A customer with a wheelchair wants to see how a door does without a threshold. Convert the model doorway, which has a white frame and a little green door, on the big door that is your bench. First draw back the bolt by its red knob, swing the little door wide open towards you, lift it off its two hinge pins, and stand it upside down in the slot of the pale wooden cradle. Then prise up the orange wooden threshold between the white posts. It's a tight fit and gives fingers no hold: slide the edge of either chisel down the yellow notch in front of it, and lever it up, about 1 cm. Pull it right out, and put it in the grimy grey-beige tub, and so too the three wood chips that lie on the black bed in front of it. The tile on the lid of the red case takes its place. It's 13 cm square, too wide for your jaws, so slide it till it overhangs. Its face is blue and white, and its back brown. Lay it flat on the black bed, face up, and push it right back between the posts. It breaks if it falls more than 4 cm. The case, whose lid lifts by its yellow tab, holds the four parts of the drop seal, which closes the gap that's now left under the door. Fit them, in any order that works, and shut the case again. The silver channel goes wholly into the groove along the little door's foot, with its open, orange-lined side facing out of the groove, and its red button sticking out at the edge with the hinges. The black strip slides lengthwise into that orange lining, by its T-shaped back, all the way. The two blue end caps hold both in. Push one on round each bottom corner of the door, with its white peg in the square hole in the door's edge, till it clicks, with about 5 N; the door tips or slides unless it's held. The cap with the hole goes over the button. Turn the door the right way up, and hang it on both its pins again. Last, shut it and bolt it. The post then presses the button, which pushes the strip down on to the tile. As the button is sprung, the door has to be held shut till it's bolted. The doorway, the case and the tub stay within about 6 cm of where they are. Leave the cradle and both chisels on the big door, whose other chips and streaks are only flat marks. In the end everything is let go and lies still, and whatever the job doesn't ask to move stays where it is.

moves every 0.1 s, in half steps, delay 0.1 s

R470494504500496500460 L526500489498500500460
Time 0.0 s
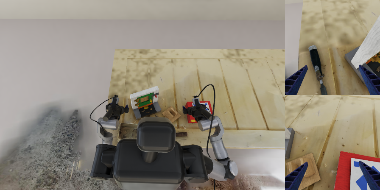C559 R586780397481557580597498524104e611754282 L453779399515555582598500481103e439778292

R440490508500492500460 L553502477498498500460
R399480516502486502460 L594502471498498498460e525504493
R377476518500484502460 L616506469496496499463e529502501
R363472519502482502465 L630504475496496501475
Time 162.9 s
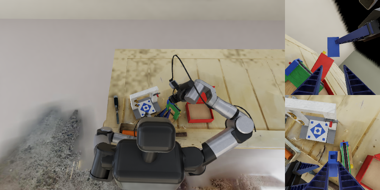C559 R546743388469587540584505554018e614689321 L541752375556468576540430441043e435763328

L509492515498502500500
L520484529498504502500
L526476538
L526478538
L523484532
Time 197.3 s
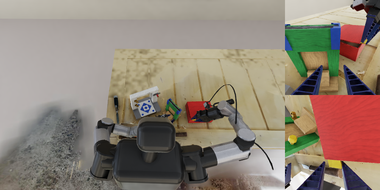C559 R593799371446583517580556479034e625710306 L554789375578521559560502420043e436753339

R499538496499490504500
R500522498
R500506500
hold
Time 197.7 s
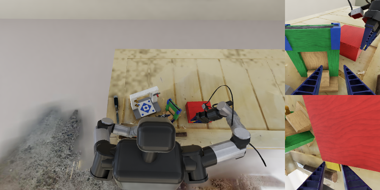C559 R593804371444582514580558482034e623715308 L554789375578521559560502420043e436753339

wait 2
R514478497
R529456494
R521444502503496495516
R501444506505492493515
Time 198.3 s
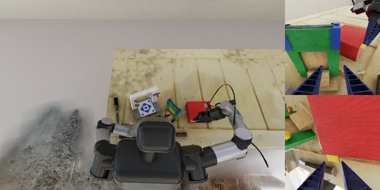C559 R597797370445582513581557483040e624711307 L554789375578521559560502420043e436753339

R465424517509478486509
R444408527514468477500
R418398540519458472500
R410402542520454466500
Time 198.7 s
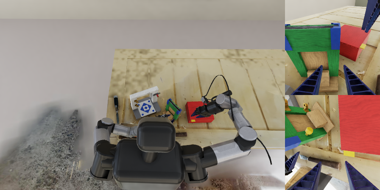C559 R588781375457590510590543504049e622703310 L554789375578521559560502420043e436753339

R395416547521446463500
R390432550523442461500
R397462547521446463500
R408486542520452466500e435518586
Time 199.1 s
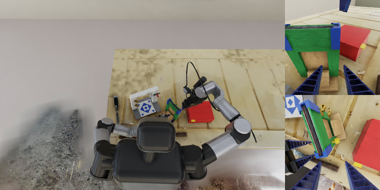C559 R568767385479597513589513544049e615701323 L554789375578521559560502420043e436753339

R434506527513466475500e449518563
R451510520509476484500
R482508510504488491500
R492502500
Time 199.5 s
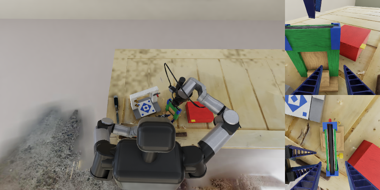C559 R558769389490598517580498560049e607703333 L554789375578521559560502420043e436753339

hold
hold
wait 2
R497524505
R493546507498502500500
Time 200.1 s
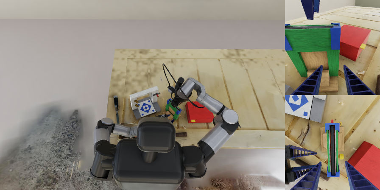C559 R558770390490598518580497561049e606705334 L554789375578521559560502420043e436753339

R495562505
R495560507
R497550505
R496540503
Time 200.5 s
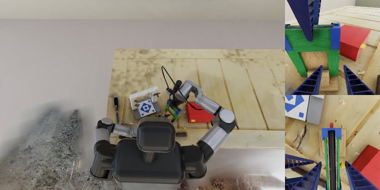C559 R557781391490598517580498560049e605709335 L554789375578521559560502420043e436753339

R498522502500500500460
R500510500500500500460
R500504500500500500464
R502504500500500500477
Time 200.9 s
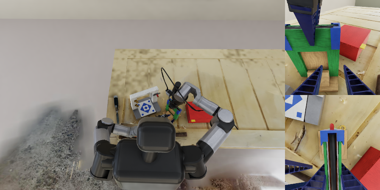C559 R556783392490598517580498560024e605710336 L554789375578521559560502420043e436753339

R502504500500500500477
R502504500500500498477
R502482500
R502460500
R499442504
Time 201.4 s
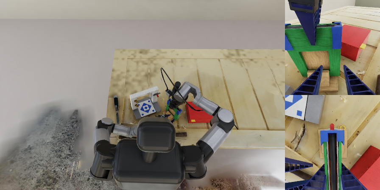C559 R557780391491598515580498560024e605709336 L554789375578521559560502420043e436753339

R499436506
R501446504
R499456506
R499476504
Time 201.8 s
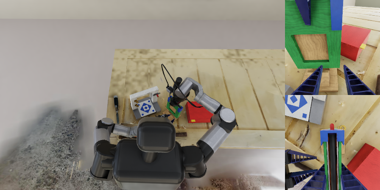C559 R557771391490598516580498560024e604705336 L554789375578521559560502420043e436753339

R499488504
R500496502
R500496502
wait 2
R498492498493510518490 L482478500486494492506
R497488496484518532490 L462456501471490485506
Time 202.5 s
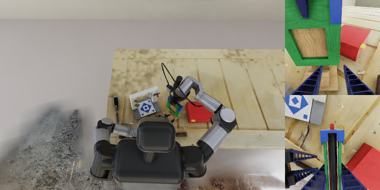C559 R556769391488598515580501559024e605704336 L553788375577522560561500421044e435752339

R504486497478526545490 L451436499462484481500
R499482496474532556490 L448428494459480479500
R502480498471536559490 L451424489457480476500
R500480498471534559490 L449426492457480476500
